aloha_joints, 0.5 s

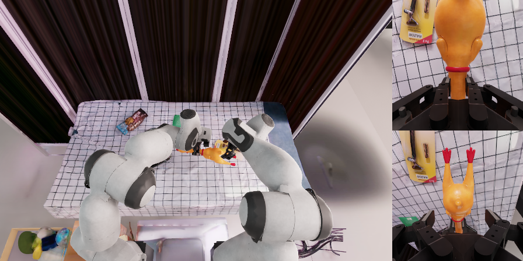R joints 24 -8 -28 -142 30 134 30, 472 -218 206, 8 42 -90, -98 20 0, 85. L joints -30 20 -2 -118 -13 141 33, 501 -89 129, -3 -17 -99, -99 17 0, 21. Camera -90 -43 1237, 55 -3 -84, -1 -100 3
[-0.516, 0.346, -0.039, -2.063, -0.232, 2.453, 0.575, 0.25, 0.416, -0.138, -0.495, -2.478, 0.526, 2.338, 0.528, 1.00]

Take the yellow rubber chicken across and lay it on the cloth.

[-0.515, 0.339, -0.040, -2.071, -0.234, 2.455, 0.578, 0.00, 0.472, 0.038, -0.483, -2.479, 0.756, 2.447, 0.374, 1.00]
